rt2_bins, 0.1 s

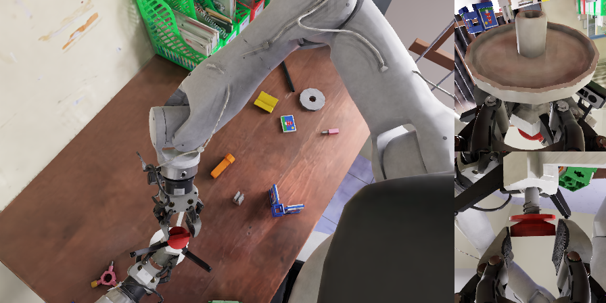R 352 -47 224, -19 71 -68, -79 -52 -32, 47. L 380 -19 116, -29 -91 -28, 91 -35 20, 28. Camera 229 -14 903, 12 -34 -93, -94 -34 0

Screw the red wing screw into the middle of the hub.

0 129 128 127 128 128 128 249 128 128 128 128 128 128 255
